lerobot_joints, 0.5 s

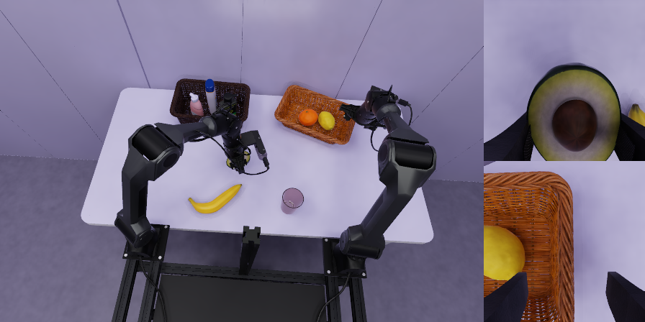R joints -6 108 -78 -7 41 19, 449 -371 131, 39 -10 -92, -37 -93 -6, 62. L joints -39 115 -74 -8 50 32, 287 48 72, 3 -9 -100, -93 -36 0, 59. Camera -185 19 953, 47 1 -88, 7 -100 2
{"right_j1.pos": -6.3, "right_j2.pos": 108.0, "right_j3.pos": -78.3, "right_j4.pos": -6.8, "right_j5.pos": 40.7, "right_j6.pos": 18.6, "right_grip.pos": 62, "left_j1.pos": -38.9, "left_j2.pos": 114.8, "left_j3.pos": -74.3, "left_j4.pos": -7.9, "left_j5.pos": 49.6, "left_j6.pos": 32.4, "left_grip.pos": 59}

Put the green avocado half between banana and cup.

{"right_j1.pos": -6.3, "right_j2.pos": 108.0, "right_j3.pos": -78.3, "right_j4.pos": -6.8, "right_j5.pos": 40.7, "right_j6.pos": 18.6, "right_grip.pos": 62, "left_j1.pos": -59.9, "left_j2.pos": 113.2, "left_j3.pos": -68.8, "left_j4.pos": -7.7, "left_j5.pos": 44.7, "left_j6.pos": 23.9, "left_grip.pos": 18}
